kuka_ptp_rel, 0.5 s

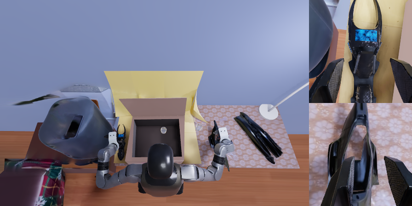R joints -9 -51 -32 -3 -15 62 63, 253 -406 101, 58 -13 -80, 11 -97 24, 34. L joints 16 63 39 -23 -97 72 24, 221 295 88, 57 -2 -82, 10 -99 10, 57. Camera -86 12 1219, 47 3 -88, 2 -100 -2

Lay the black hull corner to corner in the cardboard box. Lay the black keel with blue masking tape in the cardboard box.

R: PTP_REL {A1 0.14, A2 0.70, A3 -1.25, A4 3.50, A5 0.27, A6 -2.47, A7 -0.56}
L: GRIP(57.3)
